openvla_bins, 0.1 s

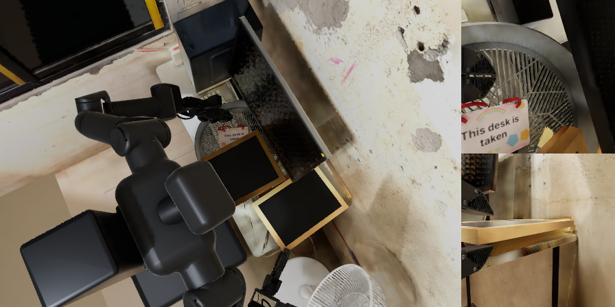R 219 392 1383, 45 -84 31, -6 32 94, 42. L -6 -155 1495, 71 13 69, 4 97 -22, 4. Camera 1475, 0 -22 -98

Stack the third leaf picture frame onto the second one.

128 126 129 132 129 128 99 128 128 128 128 128 128 8
